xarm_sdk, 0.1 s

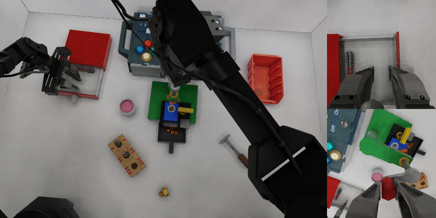R 409 21 267, -1 -1 -100, -91 -42 1, 18. L 439 323 44, -3 -34 -94, -100 8 0, 25. Camera 154 16 774, 29 1 -96, 9 -100 1
right.set_servo_cartesian([408.7, 20.6, 267.3, 179.3, -0.2, -64.9])
right.set_gripper_position(214)
left.set_servo_cartesian([439.4, 323.4, 43.7, -179.9, -19.8, -94.5])
left.set_gripper_position(309)

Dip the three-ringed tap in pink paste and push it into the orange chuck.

right.set_servo_cartesian([409.8, 20.4, 269.3, 180.0, 0.0, -64.5])
right.set_gripper_position(0)
left.set_servo_cartesian([435.2, 331.4, 36.3, -179.9, -19.3, -93.8])
left.set_gripper_position(322)
